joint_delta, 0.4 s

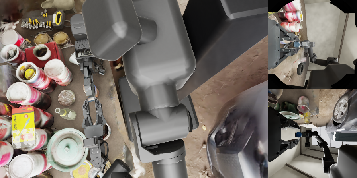R joints 6 -32 14 -108 67 -67 -5, 231 34 430, 1 100 0, 0 0 100, 49. L joints -6 70 -55 -112 42 -34 -42, 229 61 430, 0 -100 1, -100 0 0, 31. Camera 75 241 1175, -5 -26 -96, -98 17 0

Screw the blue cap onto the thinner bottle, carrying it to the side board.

R494505515498500511508499 L500500500500500500500469
